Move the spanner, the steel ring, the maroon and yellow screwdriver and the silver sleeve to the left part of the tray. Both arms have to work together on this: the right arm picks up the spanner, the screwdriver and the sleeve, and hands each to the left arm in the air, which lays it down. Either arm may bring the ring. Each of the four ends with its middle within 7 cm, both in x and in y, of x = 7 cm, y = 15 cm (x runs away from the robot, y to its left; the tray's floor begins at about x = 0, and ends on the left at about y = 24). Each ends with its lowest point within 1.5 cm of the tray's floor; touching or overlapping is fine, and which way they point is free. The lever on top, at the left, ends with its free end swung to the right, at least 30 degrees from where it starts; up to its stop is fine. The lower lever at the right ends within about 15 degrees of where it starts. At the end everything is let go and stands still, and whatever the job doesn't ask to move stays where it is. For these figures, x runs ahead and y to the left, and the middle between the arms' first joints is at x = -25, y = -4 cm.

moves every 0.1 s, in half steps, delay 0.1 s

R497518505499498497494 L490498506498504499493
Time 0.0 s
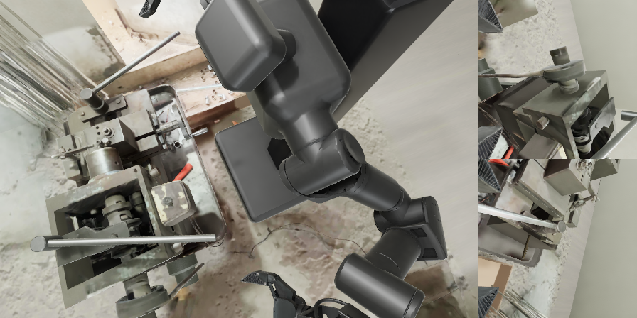C576 R413673405441558445431499572108e516680432 L497673205419559502502500600108e598669254

R493534508499494497494 L477496512497510498493
R492574518498490492479 L451490525493520496476
R491606525498486487481 L434486536490526494479
R501630523495482484468 L424484542489532491464
R508636518494480485476 L420484544487534490474
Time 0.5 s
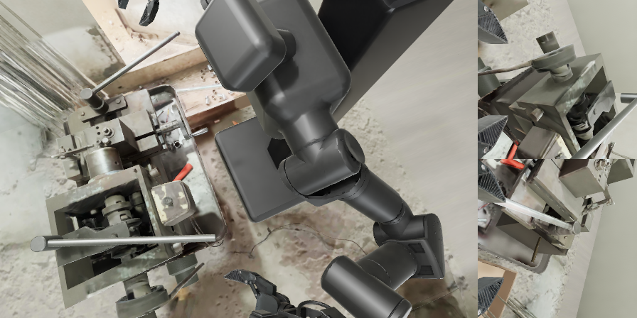C576 R411691408451561438423503564083e519679431 L485671212423563512520506598080e593664241

R514640515496478486467 L419484542486534492463
R517640510497474489477 L421484543488534493474
R511638504498472495476 L421484543489534491463
R506638501499472497485 L421484543487532490474e434416417
R499636497502474501491e450512506 L424484542488530493469
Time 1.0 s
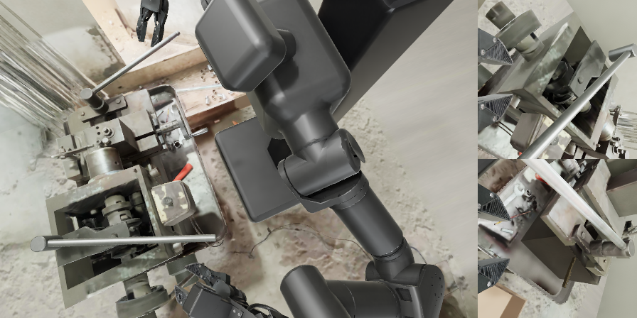C576 R413722411468562429412508546047e518680431 L466667221432569524546514588034e581652221

R495636497502478504500e442516502 L431486541489528491479
R498630495504482505500 L453492542492520493480
R502624492505486507500 L470494545495512497490
R502588492504492505500 L487500552
R502558492502496501500 L496500560
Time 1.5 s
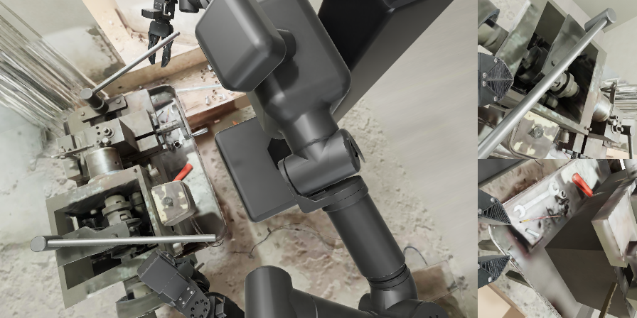C576 R413754410477564427405501531041e506684430 L453664233440574530561517578000e569634209

R498524496 L498502568
R498508499 L498502581
L494504584
L494504584
L487502584
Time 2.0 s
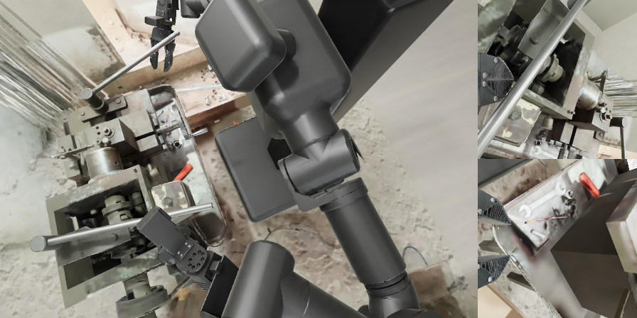C576 R414759409478564427404501529041e503685429 L451665250440574529560518578000e563624207

L482502584
L475502580
L472502578
L469502572
L468500569
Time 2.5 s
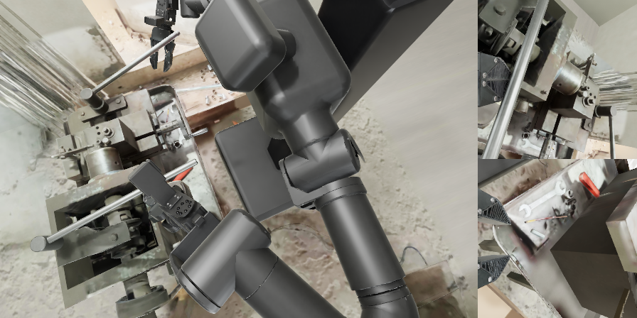C576 R413759409478564427404500529041e503685429 L444665271440574530561518577000e549606207

L474498550
L480496535
L487496518
L495496509
L496496502
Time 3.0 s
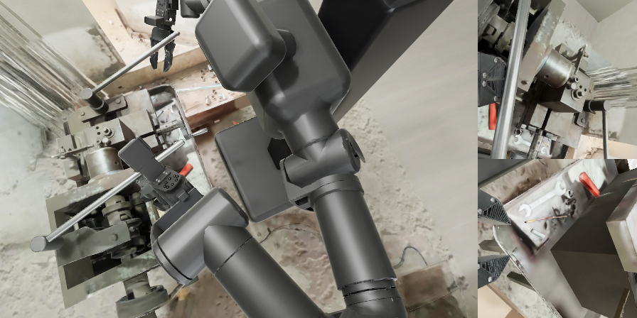C576 R413759409478564427404500529041e503685429 L441665278441575530561518577000e539598209

L496494502
L496494502
L496494502
L496496502
L496496502
L498496503
L499496502
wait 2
R503512483501498503500 L511496485
R505522466502494504500 L526496471
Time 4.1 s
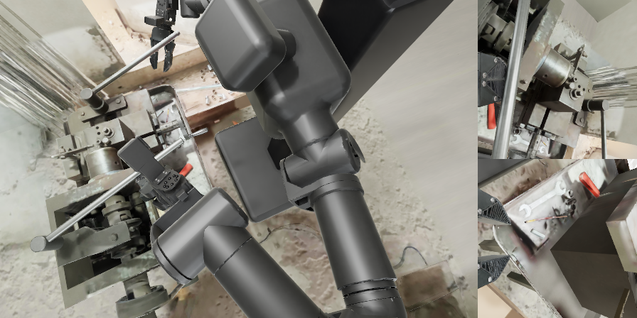C576 R413759409477565427404499529041e503686428 L441664278440574531561517577000e544603208

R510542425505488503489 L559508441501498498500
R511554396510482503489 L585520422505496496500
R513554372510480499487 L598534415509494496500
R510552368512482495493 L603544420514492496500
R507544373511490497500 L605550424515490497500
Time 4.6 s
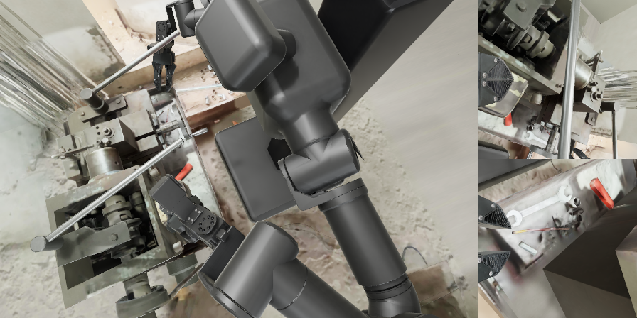C576 R416773385487572432401498516027e503690422 L461668259441573534560512579000e568629211

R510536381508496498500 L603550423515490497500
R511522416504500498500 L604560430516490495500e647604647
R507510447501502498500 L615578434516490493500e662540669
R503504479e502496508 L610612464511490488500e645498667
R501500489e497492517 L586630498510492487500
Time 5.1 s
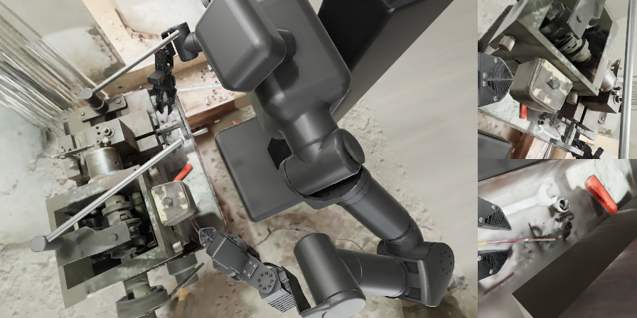C576 R417779367488575435401498516027e504694415 L482682243437569536554505584000e596657238

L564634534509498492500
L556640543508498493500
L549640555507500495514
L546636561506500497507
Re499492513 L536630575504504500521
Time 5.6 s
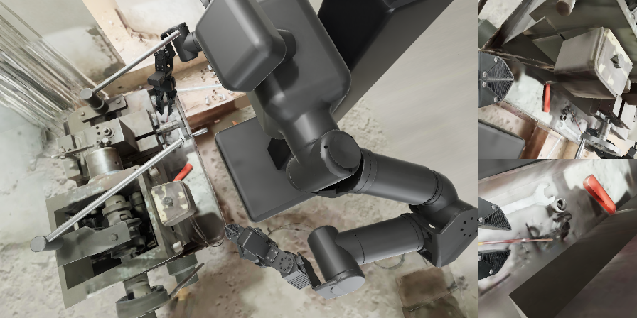C576 R417779368489575435401498515027e504693417 L493710249438569536554505584004e609652259

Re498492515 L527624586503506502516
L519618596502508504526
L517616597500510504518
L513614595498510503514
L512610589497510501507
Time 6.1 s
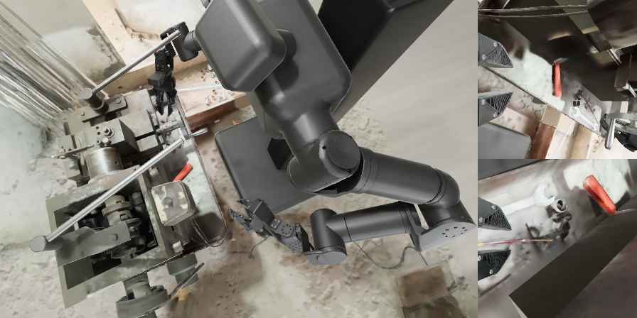C576 R418779368489575435401499515027e504693418 L497739268436567538559511580034e610653263

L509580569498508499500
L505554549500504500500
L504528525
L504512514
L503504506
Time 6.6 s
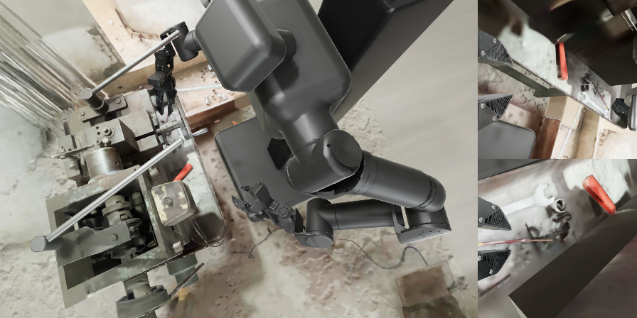C576 R418779367489575435401499515027e504692418 L498754279437567539562514577038e607660263

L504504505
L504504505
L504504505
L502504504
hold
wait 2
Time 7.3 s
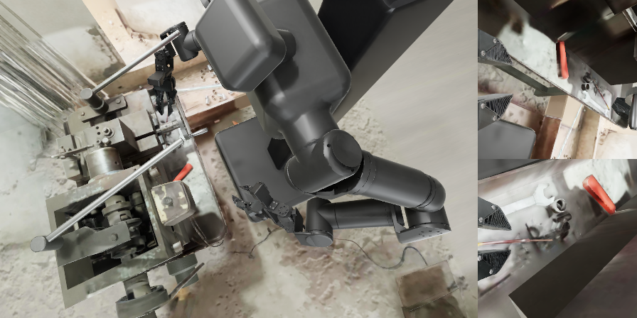C576 R418779367489575435401499515027e503693418 L498754280437567540562513577038e607661264

hold
R500510500
R500520500
R497536498
R493544496
R491534495
R490520497
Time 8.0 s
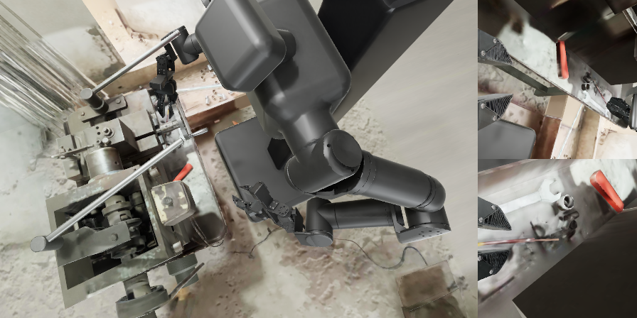C576 R417786367489575435401499516027e500694417 L498754280437567540562513577038e607661264

R496510500
R502508501
R505508503
R505508503
R505508503
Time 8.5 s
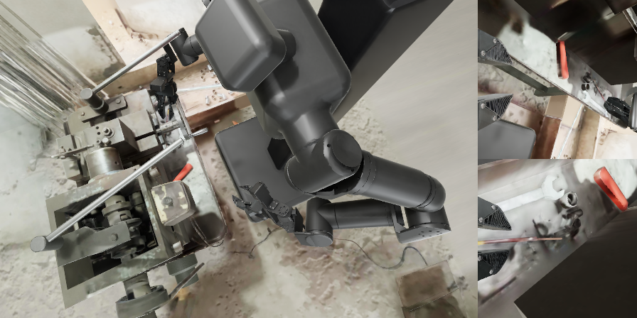C576 R417788367489575435401498516027e498694416 L498754280437567540562513577038e607661264

R506506501
R504504500502500501474
R502502501502500501474
R502504501500500500482e498496508
R502504501500500500495e496496507
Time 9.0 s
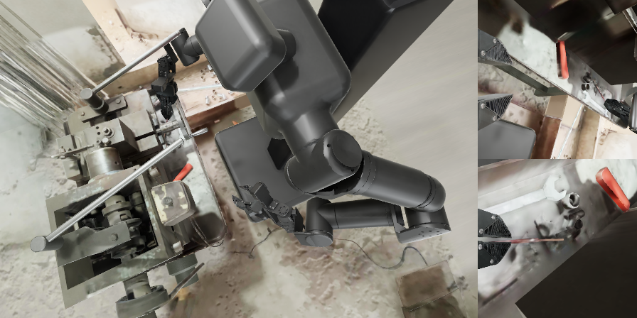C576 R417788367488575435401498516006e499694416 L498754280437567540562513577038e607661264

R505504503501500498495
R503504502501500498495
R503504502
R503504502
R503502502
R503502502
R503502502
R502502501
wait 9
R502494501 L498506512498508499500
R502484501 L495512525497514498500
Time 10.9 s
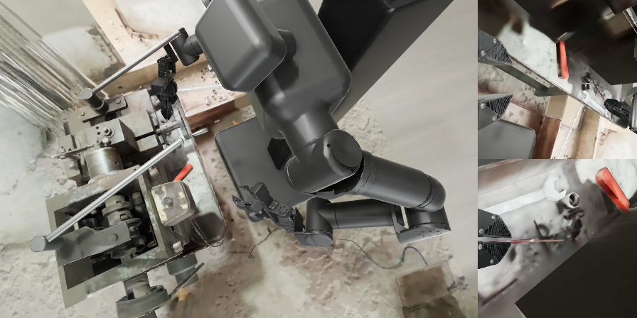C576 R417788367488575435401498515006e499693417 L498755280438567540563513577038e606662263

R506464497496500502495 L487524552492528493495
R504444489491500504495 L481536574490540490495
R515440481485502506495 L469534591490550490494
R524444474482502511495 L468538597490554490500
R543448465483496513495 L467534591490550490500
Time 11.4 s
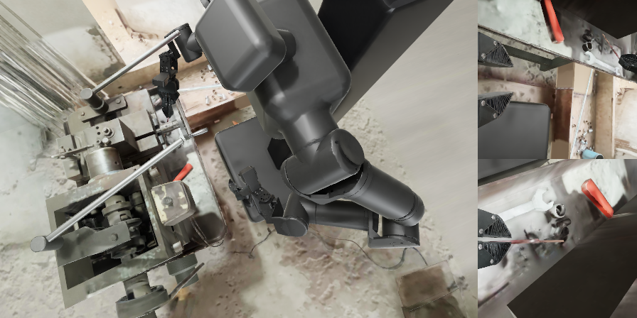C576 R421780365487571431401498516006e506692419 L495763296459576551585512552033e597672257

R554448457484492516495 L471532584490546490500
R576450442489484519495 L476520562492532493500
R595454434493480521495e560466525 L484512541495522497500
R614470433492474518495e547462531 L495508518498510499500
R627488443495468513495 L497504505
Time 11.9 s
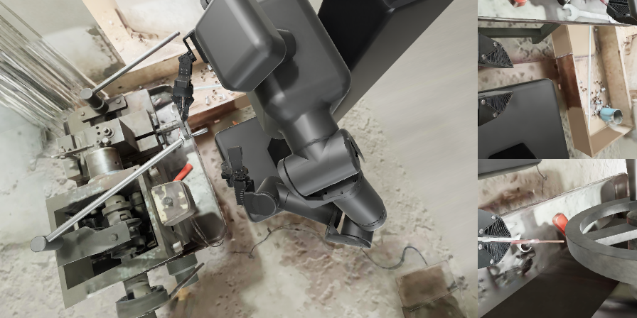C576 R443769351487562423402482502006e520686422 L490769312480582554597508523032e581687255

R625506454497470505495
R620514458496474500495
R602520461498480496495
R588520462498486495495
R561508457498492496495e507496499
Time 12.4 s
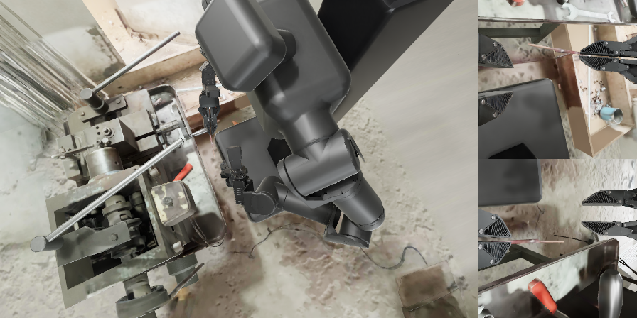C576 R470774343503562421403483483006e526682424 L490769312480582554597508523032e580687255

R549504454499496497495e507496499
R538498448
R537494443502500501495
R529490441
R525486440501502503495e509498496
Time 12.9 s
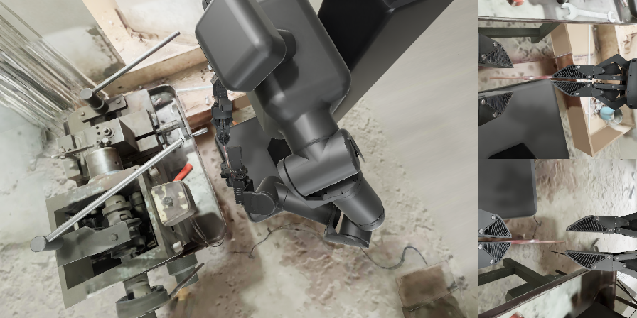C576 R483777332507564424403486479006e530682422 L490769312480582554597508523032e580687255

R514488455e496496507
R513486468
R500490484
R494490490
R491490492
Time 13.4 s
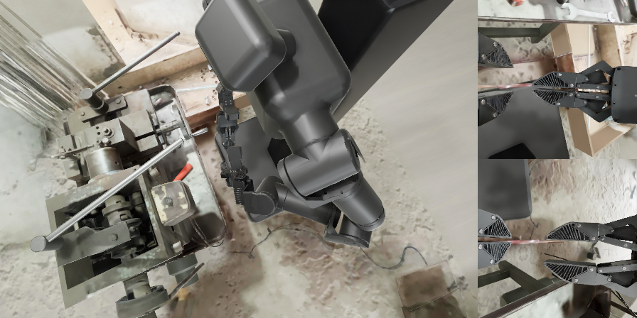C576 R488777325506565424403486479006e531681421 L490769312480582554597508523032e580687255

R491490492
R491490492
R491490492
R493494496
R495496497
R497496498
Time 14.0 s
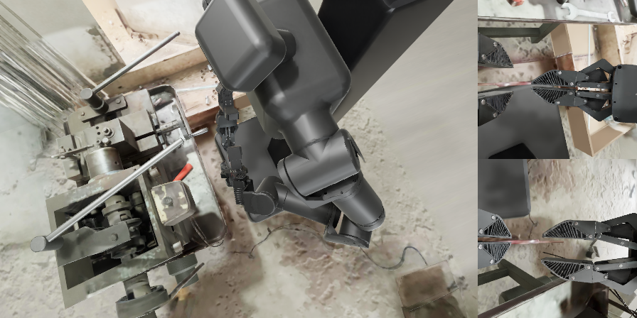C576 R487776325506565424403485480006e531681421 L490769312480582554597508523032e580687255

R497498498
hold
hold
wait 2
L499506506
L500514512
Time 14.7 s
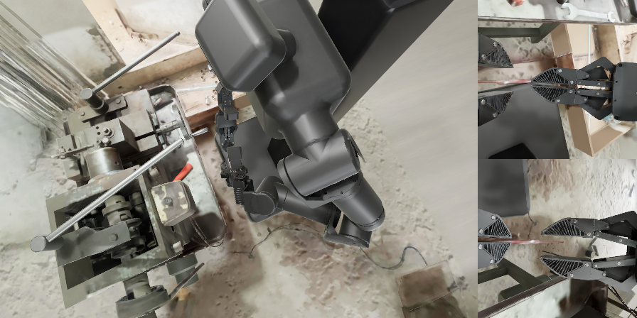C576 R486775324506564424403484480006e531681421 L490770312480582554597508523032e580687256

L498526520498498499500
L495534525
L495524520
L496516511
L496506502499500502469
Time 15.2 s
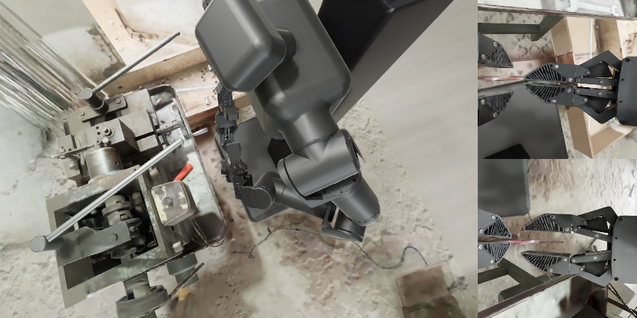C576 R486775324506564424403485480006e531681421 L489776317481582554597507524032e578690259

L497502501499500502469
L498500499500500500478
hold
hold
hold
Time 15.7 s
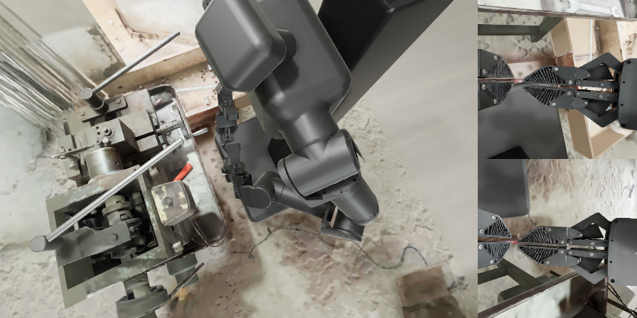C576 R487775324506564424403485480006e531681421 L489776317480582554597508524006e578690259

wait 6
R499500502502500501517
R499500502502500501517
R500500500500500500514
R504500500500498500506
R504500500
hold
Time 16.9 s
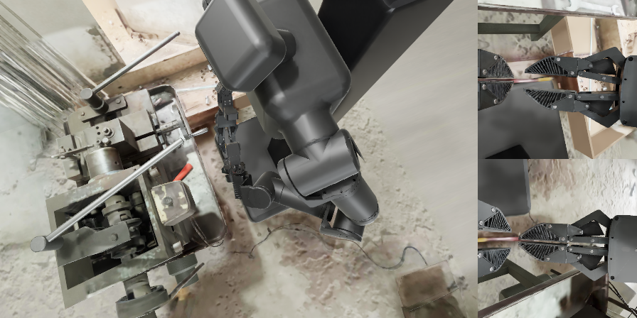C576 R486775324505565424403484480022e531681421 L489776317481582554597507524006e578690259

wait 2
R501490510
R500482521
R478472547495498502500 L498494483500494500496
R461466565491496504500e462476554 L496488466502490501496
R426476582490492506500e431490557 L489484425504478500496
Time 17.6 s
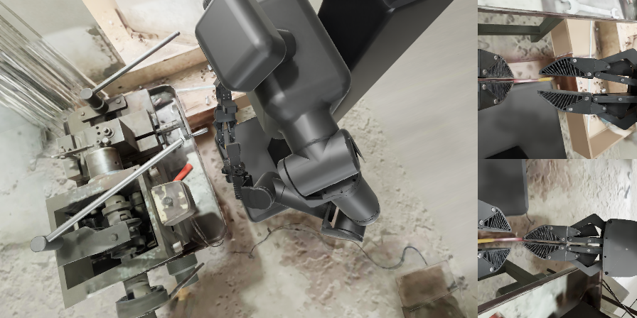C576 R484770330506562422404483479022e529679425 L489775315479581554596508526006e579689259

R408482581486490504500 L486478395507468499496
R382490575490490501500 L473478372505458498496
R375494567495490497500 L465478370508452498496
R367498560504494493500 L449480375508448502496
R368506559511494493500 L437482379508444507496
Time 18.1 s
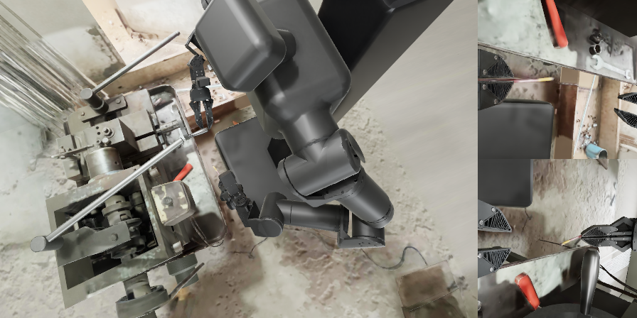C576 R460766348514555417405483472022e508680434 L482769289462577551582504557006e585684257

R384512551516494495500 L438502387509440505496
R395518548520494497500 L441522389509440505496
R418522539518494496500 L452544402506448501496
R431524532517494498500 L462556409504456498496
R448528528517492498500 L471562438504472498496
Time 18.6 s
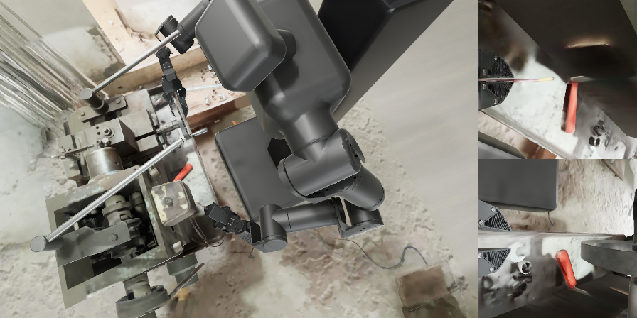C576 R437771360522565428407493465022e487682432 L468773263439573531546501589006e582689266

R452530528517490498500 L477562459501484498496
R467528518513492498500 L484554475500494500496
R480524507509494500500 L486544488e472512480
R493524501507494499500 L493528492e482506478
R497522498506494497500 L496516495
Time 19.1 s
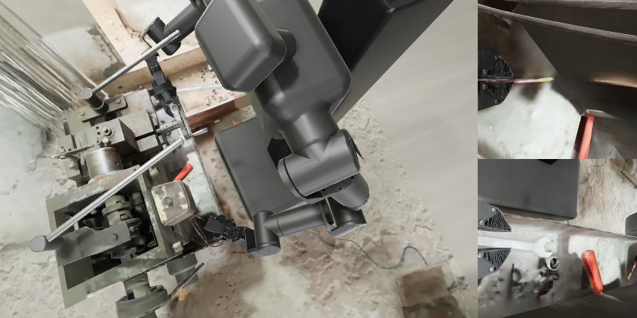C576 R429778365528573438410499457022e477684427 L464786255436573525537500593006e573694266

R499520493505494498500 L497506498500500500518
R501518489504496500500 L498502499500500500518
R504518484 L498500499500500500515
R506516481501498498500 L498500499500500500506
R506512481 L504494498
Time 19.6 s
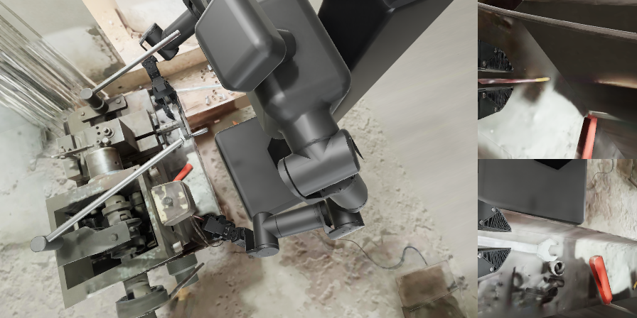C576 R430783363532575443412502453022e474686423 L463788255436573525537500593022e573694264

R504508484 L512488495
R502506492 L521478491e526484487
R500504496 L530472487e533478486
L526476490
L520484493
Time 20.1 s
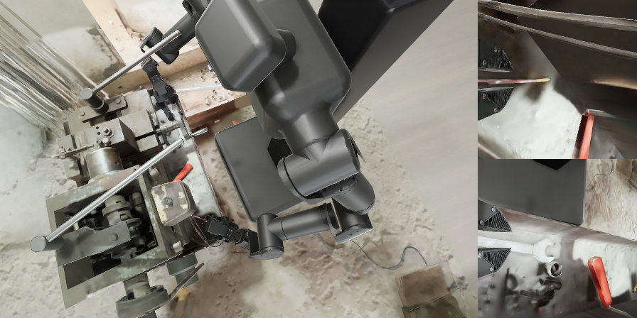C576 R431784361533575443412502453022e474687421 L467783253436573525537500593022e577692263

L509492496
L505498496
hold
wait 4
R500504500
R502508501
